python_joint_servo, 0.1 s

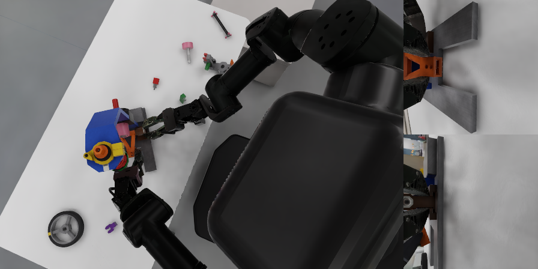R joints -26 -37 82 -75 133 16 15, 431 -66 31, 71 51 -49, -58 81 0, 18. L joints -4 10 -22 -85 165 -25 37, 443 19 39, 43 -61 -67, 82 58 0, 30. Camera 161 16 958, 7 -16 -98, -93 -38 0
right.servo_j([-0.448, -0.652, 1.428, -1.305, 2.325, 0.281, 0.263])
right.gripper.move(0.018)
left.servo_j([-0.071, 0.179, -0.385, -1.478, 2.875, -0.434, 0.654])
left.gripper.move(0.030)

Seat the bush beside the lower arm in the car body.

right.gripper.move(0.000)
left.servo_j([-0.061, 0.177, -0.371, -1.446, 2.896, -0.373, 0.641])
left.gripper.move(0.000)
